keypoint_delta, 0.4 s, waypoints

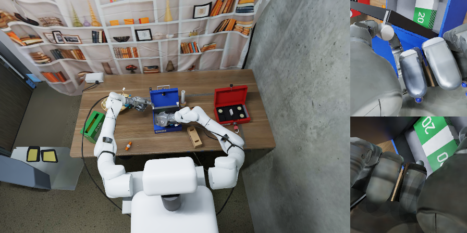R -98 1277 666, -8 69 72, 99 -1 12, 66, tips -63 -122 238, -62 -200 236, -27 -142 136, -6 -143 132, 16 -145 129. L -166 1174 720, 92 20 -34, -5 91 42, 15, tips -46 157 224, -45 182 225, -21 153 127, 0 156 123, 20 157 118. Camera 1345, -1 88 47, 100 1 0

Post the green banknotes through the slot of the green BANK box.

R498518508495500498504500499t500500500i500500500m500500500 L500500500501486493499514506t500500500i500500500
